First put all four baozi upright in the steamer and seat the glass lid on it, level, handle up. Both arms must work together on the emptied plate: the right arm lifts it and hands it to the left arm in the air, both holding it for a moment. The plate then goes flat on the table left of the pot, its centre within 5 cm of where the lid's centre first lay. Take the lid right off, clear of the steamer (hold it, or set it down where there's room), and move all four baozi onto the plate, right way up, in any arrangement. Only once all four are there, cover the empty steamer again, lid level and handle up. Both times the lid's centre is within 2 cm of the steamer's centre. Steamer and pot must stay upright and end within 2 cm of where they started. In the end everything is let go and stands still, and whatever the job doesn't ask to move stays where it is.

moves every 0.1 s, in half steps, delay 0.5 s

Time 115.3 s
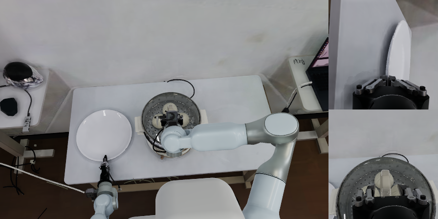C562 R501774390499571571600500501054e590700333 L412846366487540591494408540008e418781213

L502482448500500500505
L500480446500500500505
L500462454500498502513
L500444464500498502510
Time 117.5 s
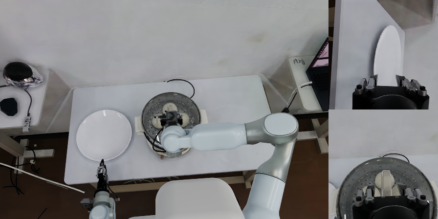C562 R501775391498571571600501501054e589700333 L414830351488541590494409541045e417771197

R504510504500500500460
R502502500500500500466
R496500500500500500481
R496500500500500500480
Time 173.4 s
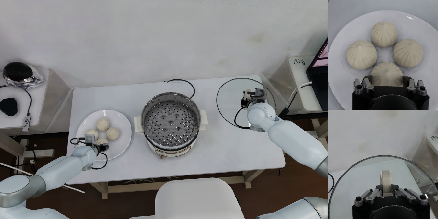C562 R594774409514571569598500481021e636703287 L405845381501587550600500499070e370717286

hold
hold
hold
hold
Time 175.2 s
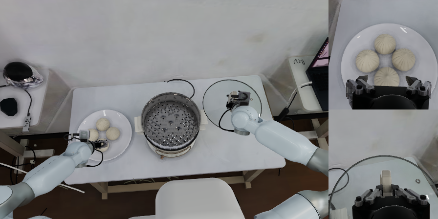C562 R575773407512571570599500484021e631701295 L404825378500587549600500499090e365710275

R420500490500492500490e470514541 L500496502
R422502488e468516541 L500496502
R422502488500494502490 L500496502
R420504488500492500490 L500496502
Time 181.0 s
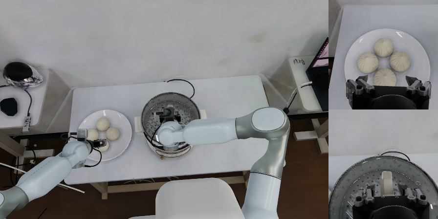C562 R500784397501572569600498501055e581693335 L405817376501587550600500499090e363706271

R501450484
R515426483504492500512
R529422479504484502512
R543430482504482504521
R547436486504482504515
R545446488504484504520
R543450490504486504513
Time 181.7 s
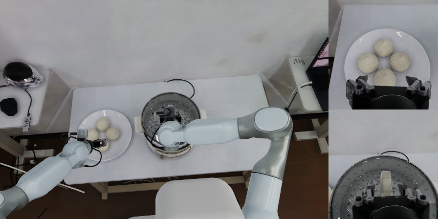C562 R501779394501573569600497502056e584690334 L405817376501587550600500499090e363706271

R528470495502492502508
R516486503
R502496502
hold
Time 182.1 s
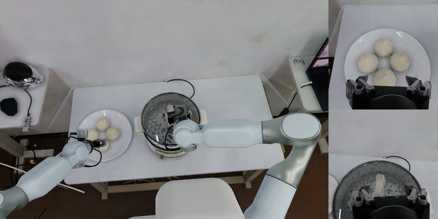C562 R507766390489572569599499517079e599684325 L405817376501587550600500499090e363706271

hold
R500496502
hold
hold
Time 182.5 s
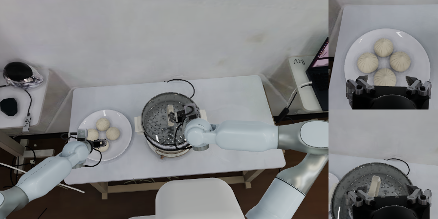C562 R512762389485571569598500522089e607682319 L405817376501587550600500499090e363706271

hold
hold
hold
hold
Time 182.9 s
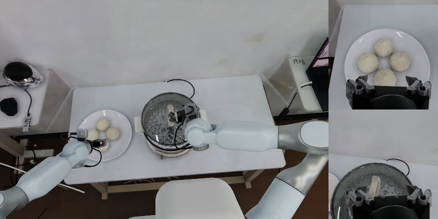C562 R512762389485571569598500522089e607682319 L405817376501587550600500499090e363706271

hold
hold
hold
hold
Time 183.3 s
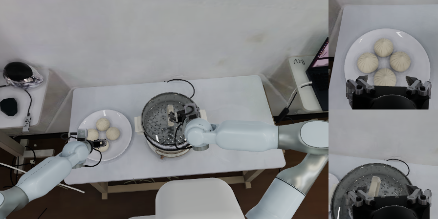C562 R512762389485571569598500522089e607682319 L405817376501587550600500499090e363706271

hold
hold
hold
hold
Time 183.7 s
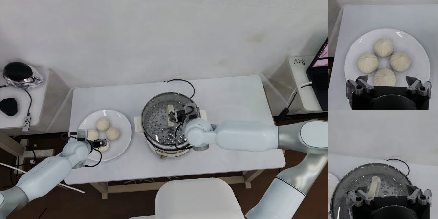C562 R512762389485571569598500522089e607682319 L405817376501587550600500499090e363706271

done
